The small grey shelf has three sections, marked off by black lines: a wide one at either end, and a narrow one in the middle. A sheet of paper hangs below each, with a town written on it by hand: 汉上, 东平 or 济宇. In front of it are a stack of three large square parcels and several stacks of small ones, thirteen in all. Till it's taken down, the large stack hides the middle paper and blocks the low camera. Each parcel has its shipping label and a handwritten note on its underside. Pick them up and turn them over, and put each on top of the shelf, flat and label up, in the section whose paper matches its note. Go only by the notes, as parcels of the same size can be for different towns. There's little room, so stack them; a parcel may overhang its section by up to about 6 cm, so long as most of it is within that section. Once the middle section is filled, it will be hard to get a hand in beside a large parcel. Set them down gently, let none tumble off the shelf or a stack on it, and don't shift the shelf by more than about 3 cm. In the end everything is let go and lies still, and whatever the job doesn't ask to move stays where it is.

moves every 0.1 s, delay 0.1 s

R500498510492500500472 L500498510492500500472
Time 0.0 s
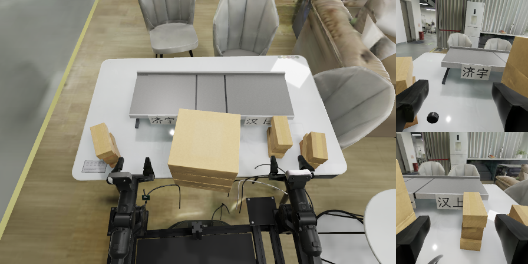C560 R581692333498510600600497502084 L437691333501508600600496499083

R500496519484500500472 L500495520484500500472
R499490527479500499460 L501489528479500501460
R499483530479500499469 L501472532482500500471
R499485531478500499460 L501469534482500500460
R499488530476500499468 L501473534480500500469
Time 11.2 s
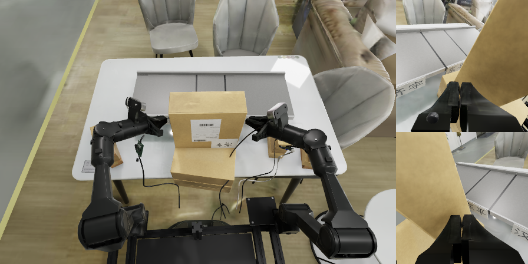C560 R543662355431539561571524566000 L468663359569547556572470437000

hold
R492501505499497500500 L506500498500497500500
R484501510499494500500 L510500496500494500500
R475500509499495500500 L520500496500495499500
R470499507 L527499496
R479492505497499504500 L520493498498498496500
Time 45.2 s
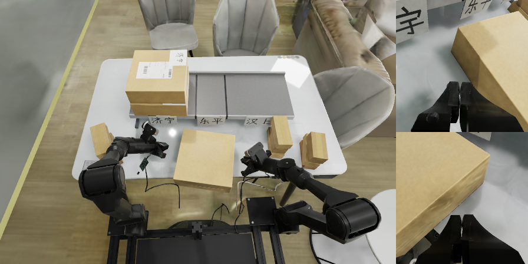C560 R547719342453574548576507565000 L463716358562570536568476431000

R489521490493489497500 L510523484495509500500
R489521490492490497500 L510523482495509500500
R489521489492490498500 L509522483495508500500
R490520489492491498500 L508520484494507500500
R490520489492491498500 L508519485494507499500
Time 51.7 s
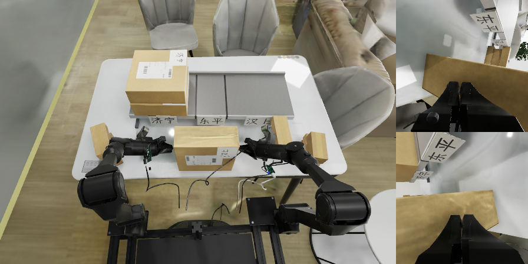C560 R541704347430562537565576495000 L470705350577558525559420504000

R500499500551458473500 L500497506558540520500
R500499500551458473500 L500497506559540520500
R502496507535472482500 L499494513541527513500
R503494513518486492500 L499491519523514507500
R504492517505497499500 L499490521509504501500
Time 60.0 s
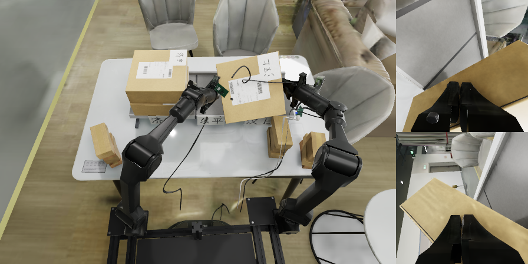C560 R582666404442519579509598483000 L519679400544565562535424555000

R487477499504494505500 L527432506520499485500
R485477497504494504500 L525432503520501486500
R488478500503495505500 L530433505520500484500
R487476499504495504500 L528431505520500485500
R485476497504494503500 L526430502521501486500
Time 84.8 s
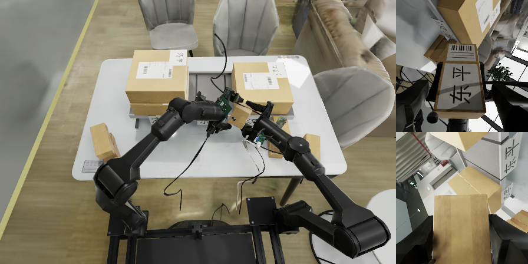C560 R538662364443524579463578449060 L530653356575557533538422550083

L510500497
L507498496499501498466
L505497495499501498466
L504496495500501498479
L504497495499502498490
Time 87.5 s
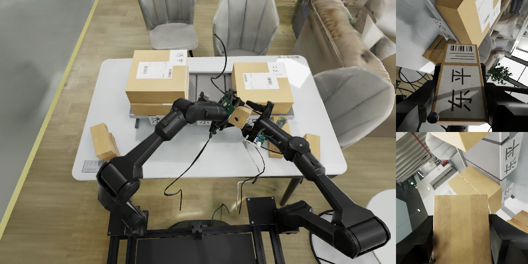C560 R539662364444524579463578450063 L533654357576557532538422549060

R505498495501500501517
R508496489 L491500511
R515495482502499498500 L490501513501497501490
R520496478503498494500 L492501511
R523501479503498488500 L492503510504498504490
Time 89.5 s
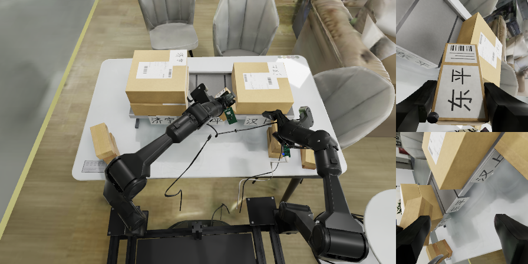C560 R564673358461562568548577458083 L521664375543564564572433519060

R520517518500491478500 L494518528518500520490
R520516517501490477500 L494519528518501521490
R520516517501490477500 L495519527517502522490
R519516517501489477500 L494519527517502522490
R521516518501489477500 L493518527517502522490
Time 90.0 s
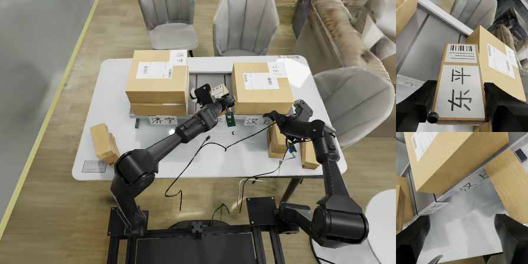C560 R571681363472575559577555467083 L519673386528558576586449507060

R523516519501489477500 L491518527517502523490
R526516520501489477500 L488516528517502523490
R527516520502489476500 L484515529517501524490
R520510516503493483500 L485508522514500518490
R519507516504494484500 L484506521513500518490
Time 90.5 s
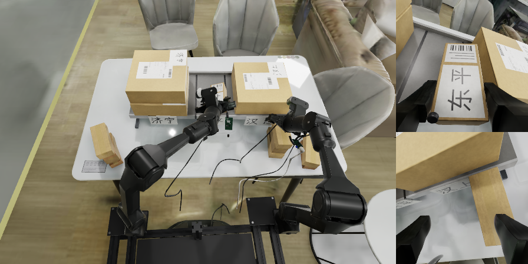C560 R579689367484585551594529481083 L519682395521551584595469495060

R519505516505494485500 L483504519512499517490
R520505517505493485500 L483503519512499517490
R516502515506495488500 L483501515510498515490
R514500514506496490500 L483499514510498514490
R513499514506496490500 L483497513510498513490
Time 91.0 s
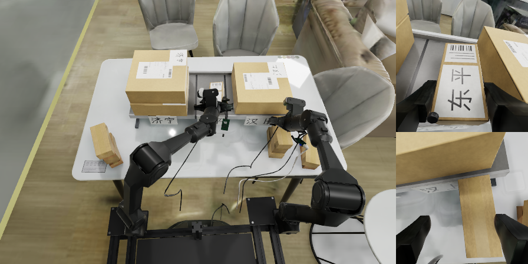C560 R584694369491588548598515489083 L517687400518546587598481490060

R513499513505496490500 L483497512510498513490
R513499513505496490500 L483497512510497513490
R513499513506496491500 L482496512510497513490
R512499513506496491500 L482495512510496513490
R511497512506496492500 L482493511509496512490
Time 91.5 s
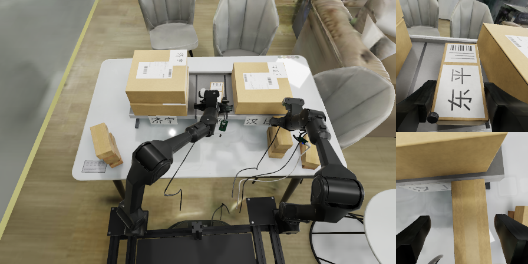C560 R587696371496589546600506496083 L517690403519544588598489484060

R509496511506498494500 L483490509509496510490
R508494510506499495500 L483488507508495508490
R507493509507500496500 L483487506508495507490
R506493509507500496500 L483487506508495507490
R506493509507500496500 L483487506507495507490
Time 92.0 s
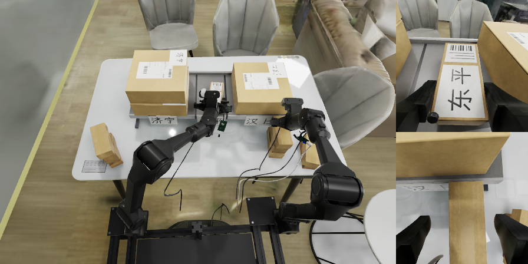C560 R588697372498589545600503498083 L517691404519543588598492483060

R506493508507500497500 L484487506507495507490
R505494507505500498500 L485488505506495505490
R503496504504500498500 L488490503504495504490
R502498501 L491493502503497502490
L495495501
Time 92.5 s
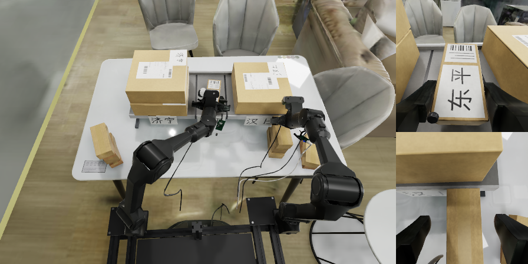C560 R589696374500587550600500499083 L514690405514539591599499486060

L498497500
hold
hold
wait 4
R500513504 L502505500495500501490
R500526507500501501500 L503509501490500501490
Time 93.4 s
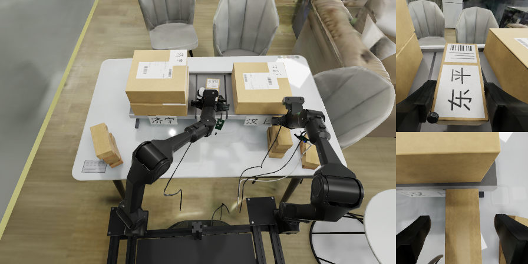C560 R589696374501586551600500499083 L513689405513538591599499487060

R500535510 L504513501487500502490
R500541511 L504518502486501501490
R499533509 L505522502489501501490
R498524507 L506523502493502501490
R498513504 L507518501497502499490
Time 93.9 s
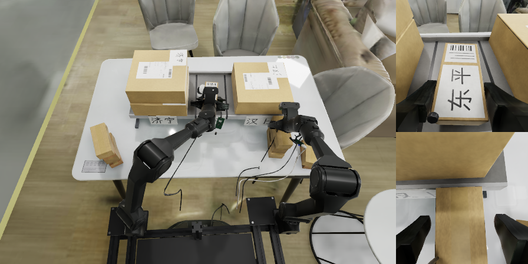C560 R590708377502586551600499497083 L512693405509551585599501489060

R499507503 L509513501499503499490
R499504501499500500468 L509508501499503498490
R498504501499500501468 L509507500499504499490
R499504501499500501481 L509506500499504499490
R499503500499500501490 L509506500499504499490
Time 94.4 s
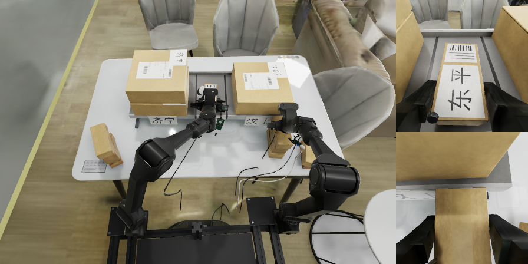C560 R590709378502586551600500497062 L511695406508552585600501491060

R499503500499500500490 L509506500499504499490
R499503501499500500490 L509506500499504499490
R499502501 L508505500499503499490
L506503500
R500495496 L504500500
R499489492 L503499500
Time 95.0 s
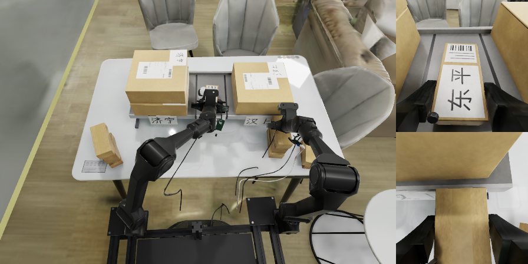C560 R590709378502586551600500498062 L512697406509553584599501489060

R495481487499503505490 L502499500500501499525
R491473482499506510490 L501499500500500499525
R485466481501508514490 L501499500500500499516
R482463483503510518490
R479464484503512521490 L498494495
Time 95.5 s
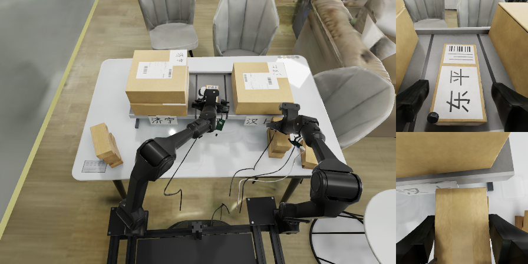C560 R586704373496587549599509492062 L513697406510553584599500488083

R476466485503512523490 L498489491
R473470488503511523490 L495477484500497497500
R472473491503510523490 L491468478499495495500
R477480493502508518490 L492473479498495496500
R475485494501507518490 L491474476497493494500
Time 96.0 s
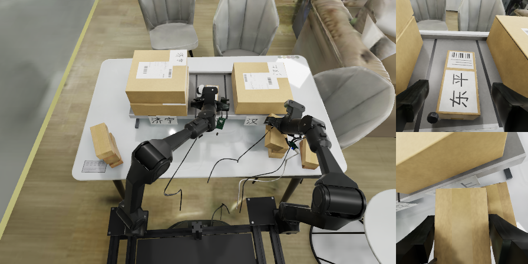C560 R578695369482583553592534479062 L512690403511552585599496490083

R472488495501507519490 L489475474495492492500
R473489495501506518490 L491478476495493492500
R472489497501507519490 L491477473493493489500
R470489500501508521490 L492477470492493487500
R476490500501507517490 L496483476493495489500
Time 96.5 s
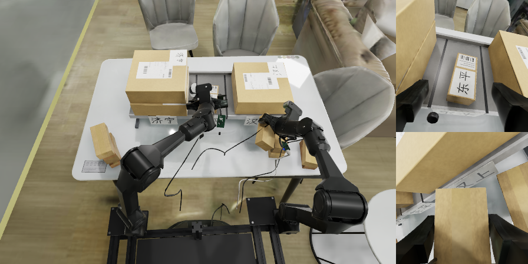C560 R569693368470578555580552470062 L508678395507555583599484502083

R474488500501508519490 L499483475492496487500
R472486500501509521490 L502484473491497485500
R468482499500511525490 L506483471489499481500
R467479499500511527490 L510482471489500479500
R468475498500511527490 L513480471490501478500
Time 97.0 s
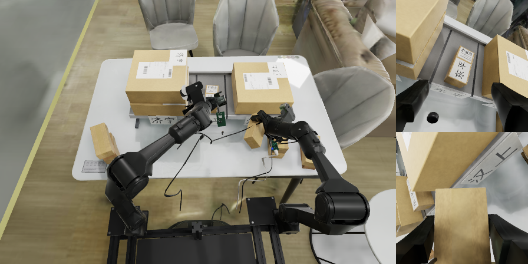C560 R557691369458569559558570459062 L506668382514564576591461515083

R469473497501511527490 L514479472490501477500
R471471496500510527490 L514477471490501477500
R473470495500510527490 L515474470489500477500
R481476495500506520490 L514483480492501483500
R483474495500506520490 L515482478492501483500
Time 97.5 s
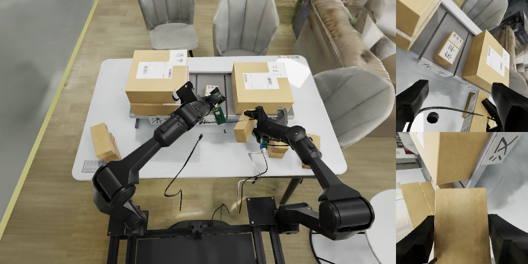C560 R547684368449555566527583452062 L507657370531566568576439524083

R482471494500507522490 L517481474490501481500
R481465494500508526490 L521479469487501478500
R481461493500508528490 L525478466486501476500
R484461493499507526490 L528483469486502477500
R486464492499505523490 L529490474487502480500
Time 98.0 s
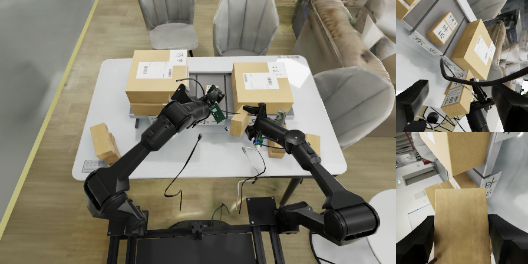C560 R542675368445541573497586449062 L510647359546566559558427535083

R488469492500503520490 L528494480488502483500
R490475493501501514490 L524498488492502488500
R491478492501500512490 L523499490493502490500
R491480491501499511490 L523499491493502491500
R490480491501498511490 L523499491493502491500
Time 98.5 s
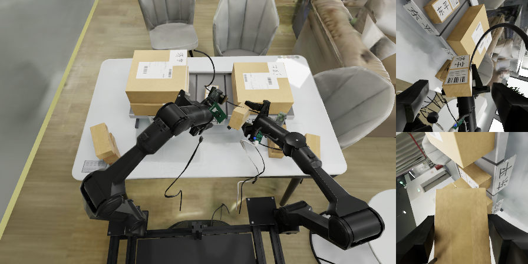C560 R540668368446533578477583449062 L514644352555564553547424544083

R490481491501497511490 L522499492494502491500
R490482491501497510490 L521501493494502491500
R490482490501497509490 L521500493494502491500
R489483490501496509490 L521500493494502491500
R490484490501496508490 L521501494495502492500
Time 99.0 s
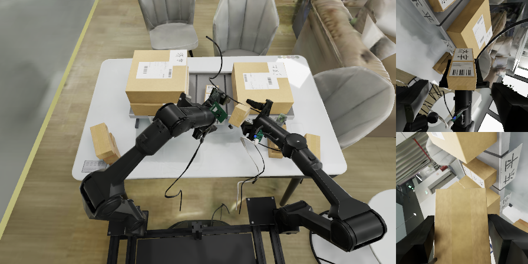C560 R540665368447528580466579450062 L516642348560564549541424550083

R490485491502495506490 L520501496496502494500
R490487491502495505490 L518502499497502495500
R490488491502494504490 L517502500498502495500
R490488491502494503490 L517503501498502496500
R490488491503494503490 L517504501498502496500
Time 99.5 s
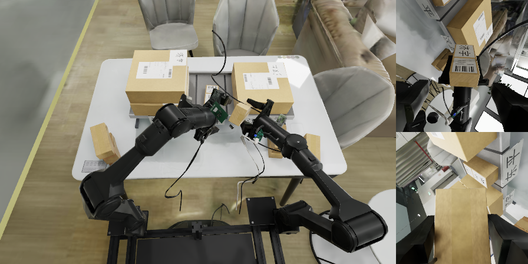C560 R540664368448527581462578450062 L517641347561563547539424551083

R490490492502494502490 L515504501499501496500
R491492494502494501490 L512503502499501497500
R493494496501496501490 L507503502
R496496498 L503503501
R499497500
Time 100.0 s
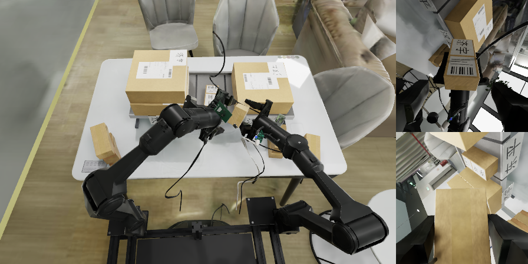C560 R538662366443525578463577449062 L521642347564562545537423552083

hold
hold
hold
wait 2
L497500504499505498500
L496500507498509495500
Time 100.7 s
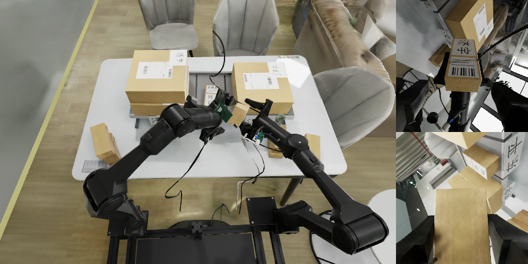C560 R537661366443524578463578449062 L522642347565562545537423552083

L501503509497512493500
L508506509497512493500
L518510509498509494500
L524515509498505497500
L524514508499502498500
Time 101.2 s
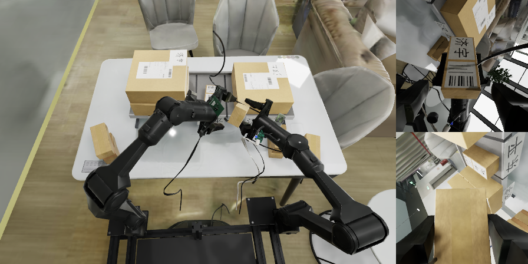C560 R537661366443524578463578449062 L522644351573558535538422550083

L521512506
L517508502
L514505501
L511504500
L510502499
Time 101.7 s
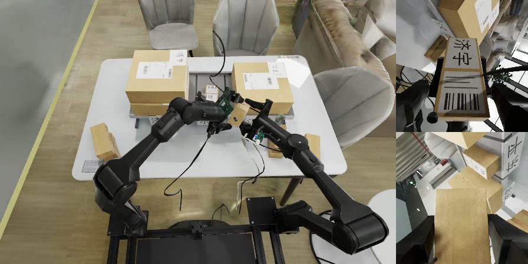C560 R537661366443524578463578449062 L530651355574558534538422550083

L509500499
L509499499
L508498499
L507495498499501497500
L504493497500501497468
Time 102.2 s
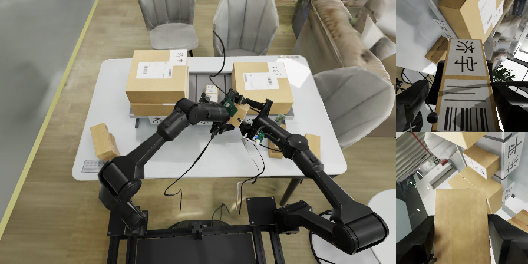C560 R537661366443524578463578449062 L533655357573559533539423550083

L503491496500501497468
L502491494500501497481
L501495492498501499490
L501495492498502499490
L501495493498501499490
L501495493
L501496493
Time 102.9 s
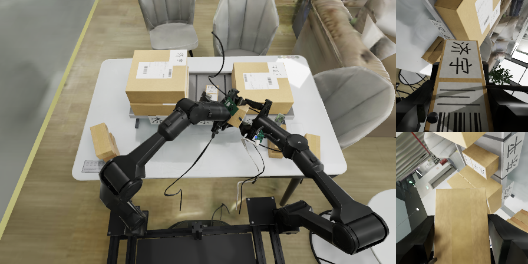C560 R537661366442524578464578449062 L534654358574558535538422550062

L501496494
L501497494
L501497495
R501501501 L501498495
R501501501 L501498496
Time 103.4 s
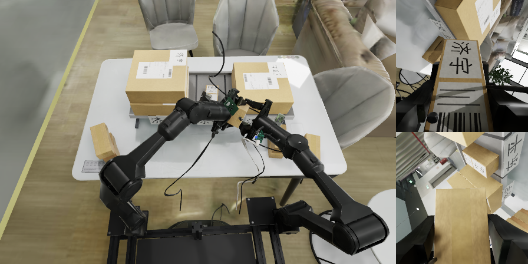C560 R537661365442524578463578449062 L534654358574558534538422550062

R501501501 L501498496
R502501501 L501499496
R501502501 L501499497
R501501501 L501499497
R501501501 L501499497
R501501501 L501499497
L501499497
L501499498
L501499498
L501500498
L501500498
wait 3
R501501501500500500523
R501501501500500500523
R504498495500500500516
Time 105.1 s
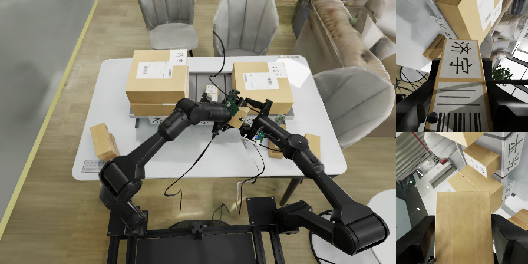C560 R537661366443524578463578449074 L535653354575558531538423551062

R506495488501498501500 L494502517504497500490
R512494481502498498500 L493504520504496501490
R517494475503497495500 L494504518504497501490
R519498475504496489500 L488502519506497503490
R519504478503496485500 L482500520509498506490
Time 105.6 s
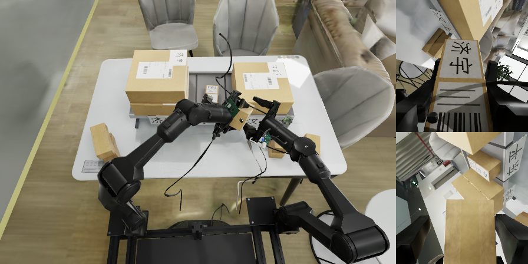C560 R543658362445523580465580452083 L535652354576557531537422551062

R519510483503496482500 L473497523513498508490
R519514487502497480500 L467493524516499510490
R514512491502498484500 L473492517513500508490
R514514494501498484500 L470490516514500509490
R516515496501498482500 L467489518515500510490
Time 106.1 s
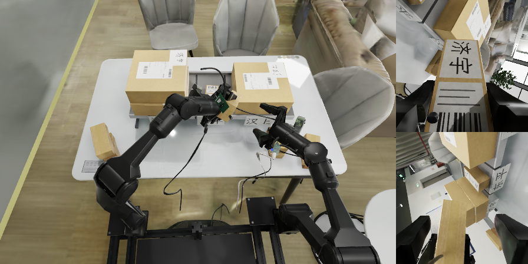C560 R551661357447533579487588455083 L524651364569558542544419540062

R514513497501498485500 L473490514512500509490
R513514498501497484500 L470490516513499510490
R513515500500496483500 L467489518514499511490
R510512501500497486500 L473488515513499509490
R509516504499496485500 L471486517514499510490
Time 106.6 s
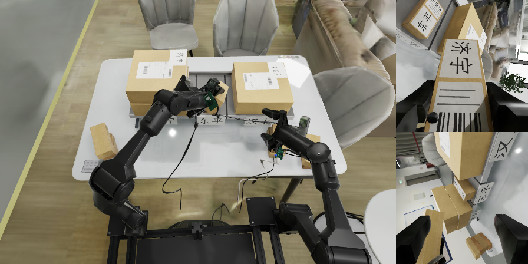C560 R557667355452544576511589456083 L512649370562559551554420527062

R509521507499495484500 L467484519515499511490
R508518507499496487500 L474486515513499509490
R508520508498495486500 L471485517514499510490
R508522508498493484500 L468484519515498511490
R507518507499494487500 L474486516513499509490
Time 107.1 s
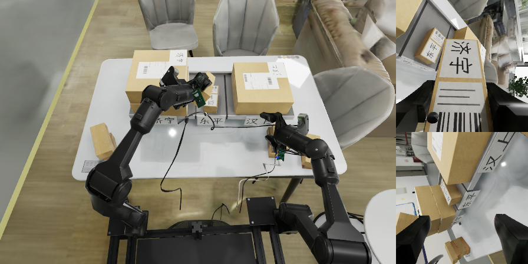C560 R559673356456553572530585456083 L502645376555558559562423517062

R508519507499493486500 L470484518514498510490
R509521509498493484500 L467483520516498511490
R509517508499495487500 L473484517514498510490
R510518509499494485500 L470484519515497511490
R512518511500493484500 L466484522516497512490
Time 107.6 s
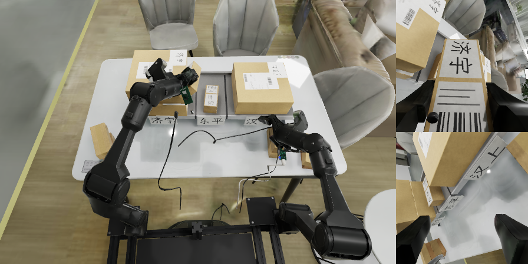C560 R563681358461565566553574459083 L489642383546556569573431507062

R510515511500494486500 L472485519514498510490
R512515512500494485500 L469487520514497511490
R514515514501494484500 L466488521514496512490
R513512513501495486500 L470489519512496511490
R515513514502494485500 L467491520512496512490
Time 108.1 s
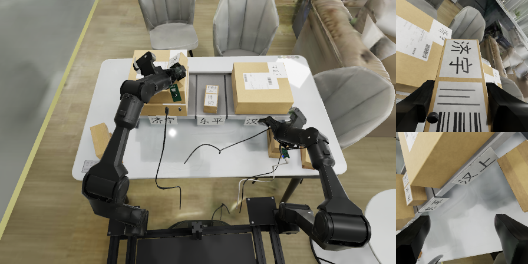C560 R566687360467573560569562463083 L478640390538552577580441500062

R517513515502493483500 L463493522513496514490
R515511515502494485500 L468494520511496513490
R517512515502493484500 L466497521511496514490
R520512516502493482500 L465500523510496515490
R518510514503494484500 L470502521509497514490
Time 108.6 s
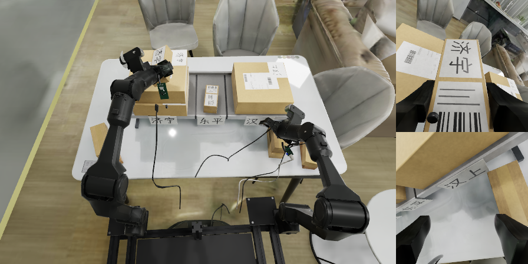C560 R572694364476580554585545472083 L464638397526547585590456497062

R519510515503493483500 L468505523509496514490
R521511516503492482500 L466508525509496516490
R519509515503493484500 L470507523508497514490
R521509514503493484500 L469510524507497515490
R521508514503493484500 L470510522506497515490
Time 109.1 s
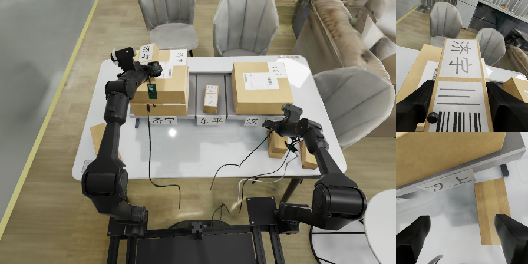C560 R579700368486585550595526482083 L451642404515544589596474497062

R521507514503493484500 L472509521507497514490
R516503512504496489500 L481504515506498510490
R515501511504496490500 L484503513505498508490
R514499510505496491500 L485501512505499508490
R513499510505496491500 L485501511505498508490
